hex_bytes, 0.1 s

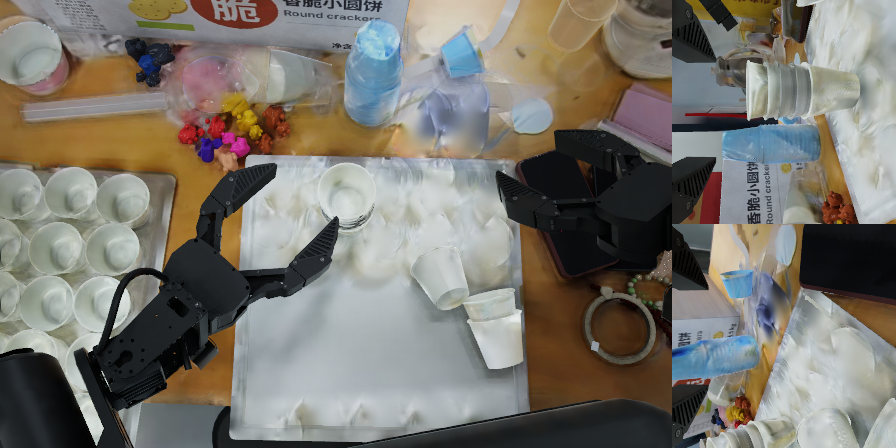R 213 637 232, -51 63 59, -81 -11 -58, 84. L -33 624 188, 64 25 72, -75 0 67, 84. Camera 798, 0 97 24, 100 0 0

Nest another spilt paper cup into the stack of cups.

8288218157F087F837379811877785800800800379
